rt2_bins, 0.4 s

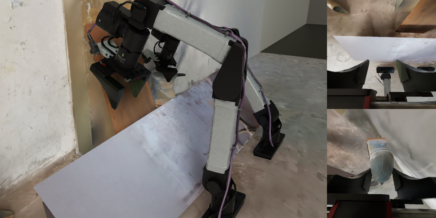R 511 -300 191, 45 -3 -89, 73 -57 39, 62. L 280 277 315, 48 0 -88, 2 -100 1, 87. Camera -260 922 631, 50 -78 -39, -84 -54 -1

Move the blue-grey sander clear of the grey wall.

0 120 132 107 132 148 129 194 128 128 128 128 128 128 0
